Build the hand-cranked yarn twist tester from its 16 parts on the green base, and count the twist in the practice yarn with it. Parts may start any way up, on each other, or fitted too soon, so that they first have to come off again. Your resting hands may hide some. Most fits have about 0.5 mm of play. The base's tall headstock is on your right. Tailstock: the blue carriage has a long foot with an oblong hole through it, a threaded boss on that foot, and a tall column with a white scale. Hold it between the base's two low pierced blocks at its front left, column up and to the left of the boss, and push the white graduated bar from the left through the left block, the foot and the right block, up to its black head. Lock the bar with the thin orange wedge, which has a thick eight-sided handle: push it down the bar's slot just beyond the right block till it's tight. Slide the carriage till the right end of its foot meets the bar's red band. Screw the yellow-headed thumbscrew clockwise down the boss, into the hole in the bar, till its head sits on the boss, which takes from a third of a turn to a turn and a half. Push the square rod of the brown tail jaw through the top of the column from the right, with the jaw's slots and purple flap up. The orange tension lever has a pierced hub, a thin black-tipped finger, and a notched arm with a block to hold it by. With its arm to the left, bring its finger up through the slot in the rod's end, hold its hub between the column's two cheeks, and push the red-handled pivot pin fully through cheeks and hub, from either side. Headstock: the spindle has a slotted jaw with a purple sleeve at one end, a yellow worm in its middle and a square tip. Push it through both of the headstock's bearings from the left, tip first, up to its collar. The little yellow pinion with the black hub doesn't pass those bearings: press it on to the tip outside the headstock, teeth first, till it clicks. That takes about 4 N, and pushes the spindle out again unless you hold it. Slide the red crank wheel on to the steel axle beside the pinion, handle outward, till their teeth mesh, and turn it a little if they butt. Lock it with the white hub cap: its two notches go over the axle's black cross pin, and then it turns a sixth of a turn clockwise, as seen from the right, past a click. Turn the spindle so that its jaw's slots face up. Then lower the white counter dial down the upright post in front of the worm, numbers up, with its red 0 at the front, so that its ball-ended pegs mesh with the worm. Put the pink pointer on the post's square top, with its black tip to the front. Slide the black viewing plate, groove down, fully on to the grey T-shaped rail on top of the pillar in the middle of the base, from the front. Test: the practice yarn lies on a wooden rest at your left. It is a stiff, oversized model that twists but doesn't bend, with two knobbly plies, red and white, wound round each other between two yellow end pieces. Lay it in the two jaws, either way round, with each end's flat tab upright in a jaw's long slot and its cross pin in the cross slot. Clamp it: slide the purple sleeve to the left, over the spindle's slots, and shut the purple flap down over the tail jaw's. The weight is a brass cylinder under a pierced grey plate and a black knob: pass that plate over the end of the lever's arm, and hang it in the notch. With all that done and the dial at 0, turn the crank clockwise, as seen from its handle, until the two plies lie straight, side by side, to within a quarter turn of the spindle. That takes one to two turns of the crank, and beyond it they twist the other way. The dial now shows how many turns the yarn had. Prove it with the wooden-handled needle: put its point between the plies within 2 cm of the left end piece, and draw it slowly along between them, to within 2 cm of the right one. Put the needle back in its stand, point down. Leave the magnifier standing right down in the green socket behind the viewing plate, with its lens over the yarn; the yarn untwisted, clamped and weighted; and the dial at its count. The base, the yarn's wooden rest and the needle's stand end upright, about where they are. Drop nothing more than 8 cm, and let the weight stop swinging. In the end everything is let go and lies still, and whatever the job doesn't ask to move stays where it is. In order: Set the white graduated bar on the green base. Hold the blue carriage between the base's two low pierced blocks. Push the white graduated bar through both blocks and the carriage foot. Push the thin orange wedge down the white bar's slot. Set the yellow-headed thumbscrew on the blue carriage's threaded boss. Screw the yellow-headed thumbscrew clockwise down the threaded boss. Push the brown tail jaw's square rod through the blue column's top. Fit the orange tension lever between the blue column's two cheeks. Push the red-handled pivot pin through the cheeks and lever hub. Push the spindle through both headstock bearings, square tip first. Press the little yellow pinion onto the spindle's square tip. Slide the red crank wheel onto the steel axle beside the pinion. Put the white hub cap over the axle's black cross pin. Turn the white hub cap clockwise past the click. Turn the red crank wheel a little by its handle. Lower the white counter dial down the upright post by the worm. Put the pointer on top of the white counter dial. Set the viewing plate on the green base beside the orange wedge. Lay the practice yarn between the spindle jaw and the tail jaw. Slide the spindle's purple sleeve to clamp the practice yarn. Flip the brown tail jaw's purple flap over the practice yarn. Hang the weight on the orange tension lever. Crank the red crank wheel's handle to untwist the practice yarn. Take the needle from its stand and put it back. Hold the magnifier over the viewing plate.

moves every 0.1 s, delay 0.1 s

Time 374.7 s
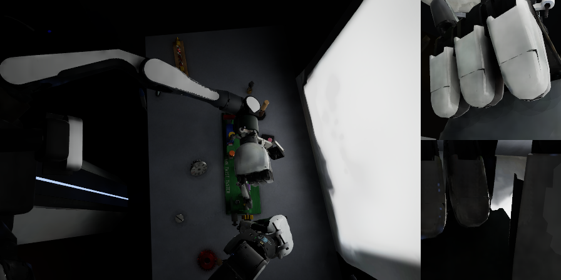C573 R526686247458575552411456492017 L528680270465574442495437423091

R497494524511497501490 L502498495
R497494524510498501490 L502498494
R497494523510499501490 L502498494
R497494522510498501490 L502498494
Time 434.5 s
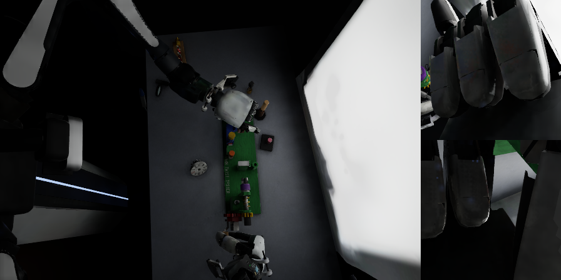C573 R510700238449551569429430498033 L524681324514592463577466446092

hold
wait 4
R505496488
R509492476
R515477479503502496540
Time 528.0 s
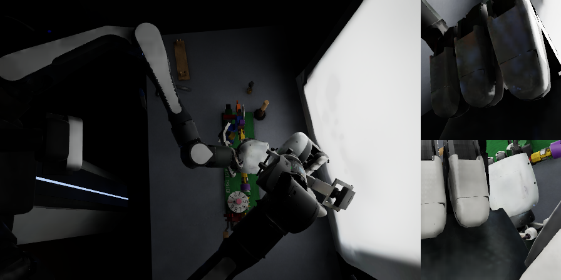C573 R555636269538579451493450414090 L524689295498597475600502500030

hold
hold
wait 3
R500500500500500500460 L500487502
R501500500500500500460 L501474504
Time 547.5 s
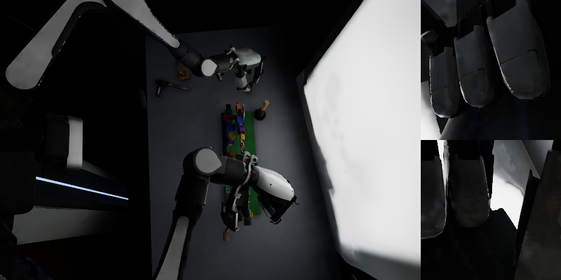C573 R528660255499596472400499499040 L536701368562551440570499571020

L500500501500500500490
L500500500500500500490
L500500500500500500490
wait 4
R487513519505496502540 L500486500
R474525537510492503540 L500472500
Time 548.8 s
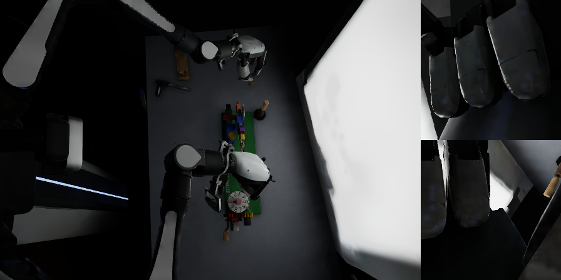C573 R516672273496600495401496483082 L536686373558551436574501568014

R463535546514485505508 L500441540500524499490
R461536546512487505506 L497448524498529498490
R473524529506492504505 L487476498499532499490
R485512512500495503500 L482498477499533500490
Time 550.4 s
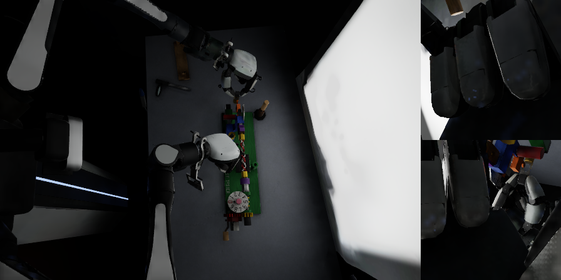C573 R501686292488598513407494463089 L521690353501552414600501502014

L501498500
hold
hold
hold
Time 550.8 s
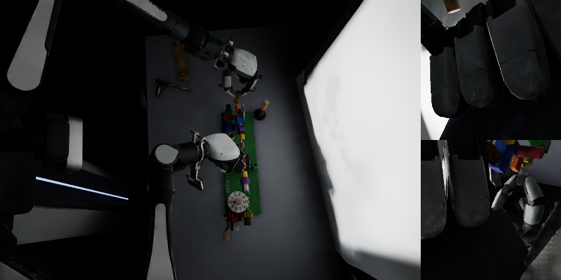C573 R501686292488598513407494463089 L522690353502551414600500502014

hold
L501501498500499501490
L501502496501498503490
L501502493500498503490
L500501490
L500501490
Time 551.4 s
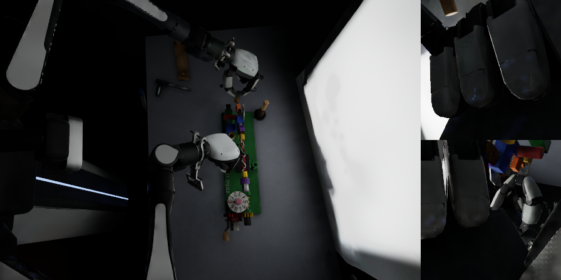C573 R501686292488598513407494463089 L523690353503552415600502505014

L500501491
L500501491
L499501490
L499501489
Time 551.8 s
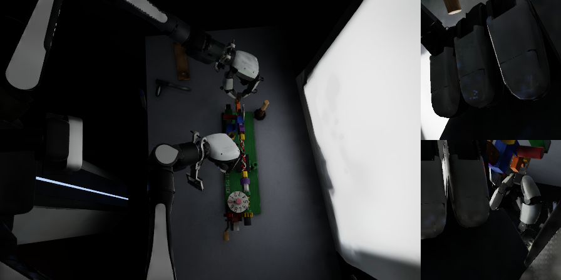C573 R501686292488598513407494463089 L523690351503553415600502505014

L499501489
L499501492
L499501495
L500501497
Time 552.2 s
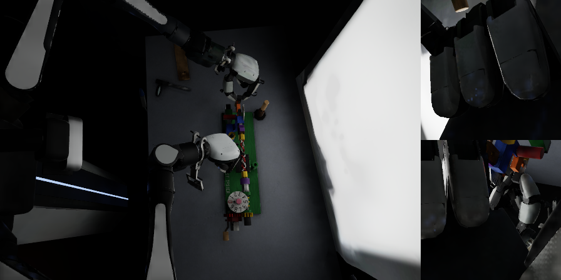C573 R501686292488598513407494463089 L523690348503552415600502505014

L500501498
L500501498
L499501498
L499501498
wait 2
L500503499500500501490
L500505498499499501490
L500506498
L500506499
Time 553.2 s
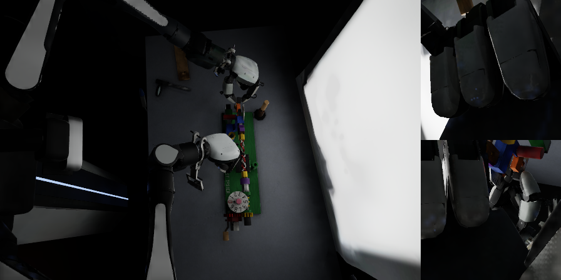C573 R501686292488598513407494463089 L522691347503551414600503505014

L500506501
L500505501
L500504501
L501504501
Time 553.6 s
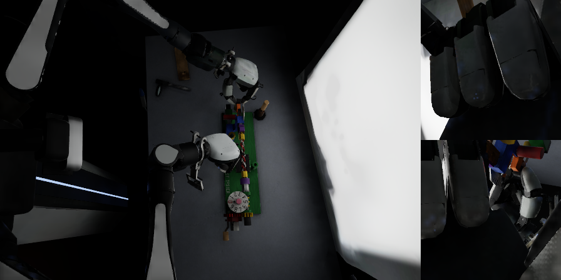C573 R501686292488598513407494463089 L522693347503551414600504505014

L501505501
L500506501
L500500500
L500500500500500500490
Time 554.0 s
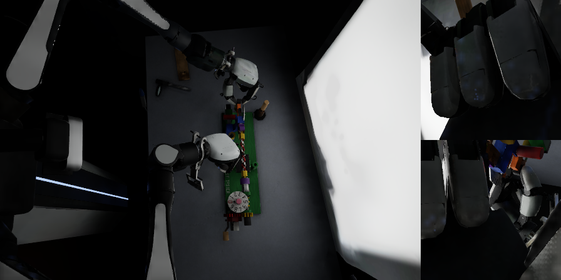C573 R501686292488598513407494463089 L523693347504550413600503506014

L499500500
hold
hold
L500500501500500500531
L500500501500500500531
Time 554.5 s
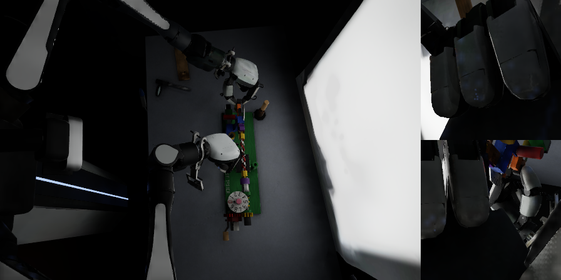C573 R501686292488598513407494463089 L523693347503550413600503506015

L500500501500500500523
L499501501500500500514
L499501501500500500509
L500500501500500500506
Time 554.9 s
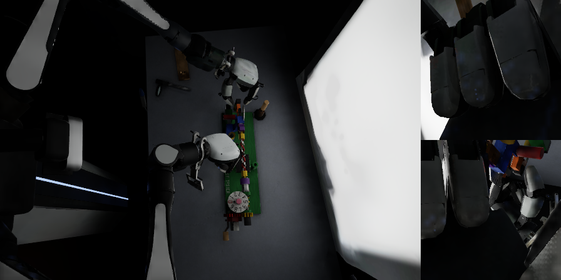C573 R501686292488598513407494463089 L523693347504550413600503506033

L500500500500500500505
hold
hold
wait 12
R482497487504493510460 L500489508
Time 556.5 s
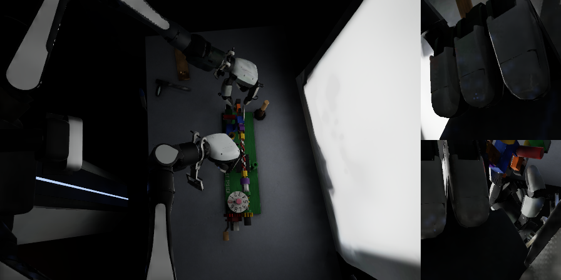C573 R501686292488598513407494463089 L523693347503550413600503506035

R465494474508485520460 L500478516
R455500467510484525461 L484478514502500499540
R455507467511487525477 L467483508503499499540
R454509472514491526489 L452489483498495503540
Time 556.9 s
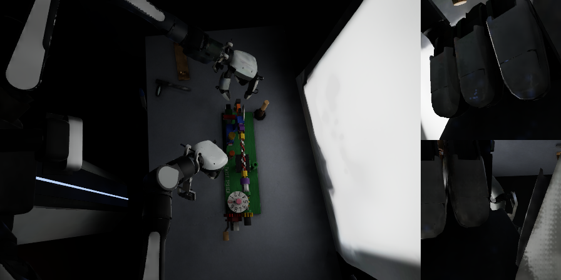C573 R485686286458589517421473444049 L520687350504551414600501505051

R451509477516494527500 L446493465495492505530
R462501482520499524500 L450492446489487507520
R471495486522505522500 L457492439489484509512
R492489486524512516500 L469491431487480510508
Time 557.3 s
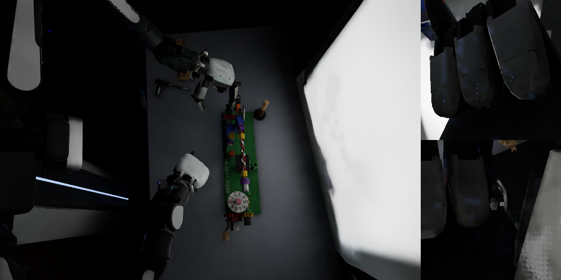C573 R466687282427560532439463430043 L502686339512549414598508518081

R508486485524518511500 L476490426485478511506
R528484478522523504500 L482493422485478512500
R546485473518529499500 L486496418486479512500
R556489462512530494500 L493498419487480511500
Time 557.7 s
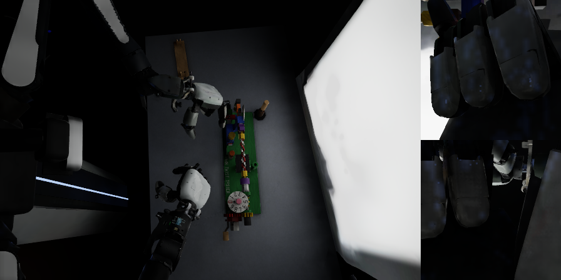C573 R469680279432532565427478435043 L495683315534539414585526546085

R559494455508529491500 L497500421488480511500
R557499449503527489500 L503504421489480512500
R554503446499525489500 L508507423490479512500
R547507443495523490500 L515514427489479512500
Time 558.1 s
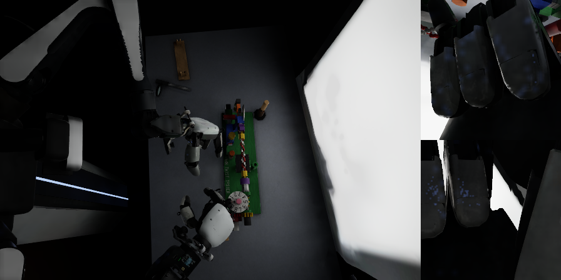C573 R491677264465529589406493466043 L496683288556531423561547564085

R543510441493521490500 L519520431489479512500
R535519441491517491500 L525533456493486509500
R529527441489514493500 L527543478497494505500
R513544451488508500500 L518540495500497502500
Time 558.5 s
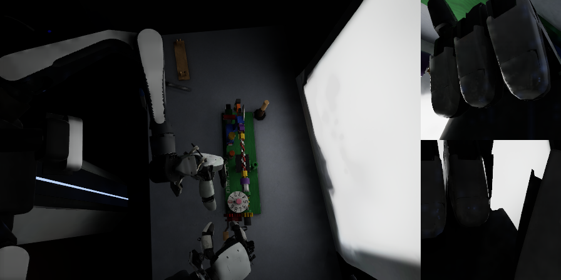C573 R508681243496539592400505493043 L504692266569530434538563568085

R499559462487503506500 L508533501
R493547491492500506500 L501517499
R493529517498499504500 L498506496
R495512526 L499501497
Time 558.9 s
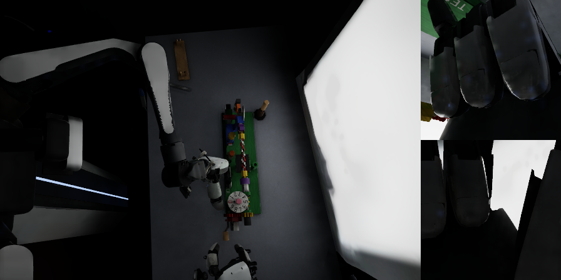C573 R510698232499552585400500499043 L508702267570532436535562570085

R497507524 L499501498
R498504514 L499501498
R498501508 L499501498
R498500503 L499501498
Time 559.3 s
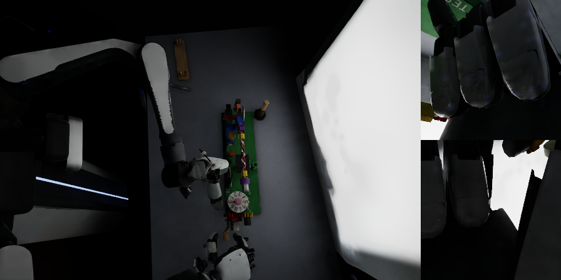C573 R510700238498551586400501498043 L508702267570532436535562570085

R498500502 L499501498
L499501499
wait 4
L499504499
L499506499
L499509499
